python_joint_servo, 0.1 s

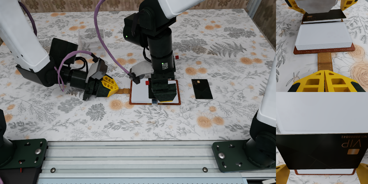R joints 44 106 65 -56 6 -41, 206 -105 32, -1 -15 -99, 100 -2 -1, 85. L joints -28 114 25 43 59 45, 216 53 13, -3 -93 -37, -100 5 -4, 0. Camera -161 -33 457, 63 2 -77, 0 -100 -2
right.servo_j([0.761, 1.847, 1.137, -0.979, 0.107, -0.712])
right.gripper.move(0.085)
left.servo_j([-0.483, 1.988, 0.435, 0.751, 1.034, 0.778])
left.gripper.move(0.000)

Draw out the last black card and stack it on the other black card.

right.servo_j([0.764, 1.851, 1.139, -0.964, 0.109, -0.708])
right.gripper.move(0.081)
left.servo_j([-0.482, 1.978, 0.422, 0.693, 1.007, 0.782])
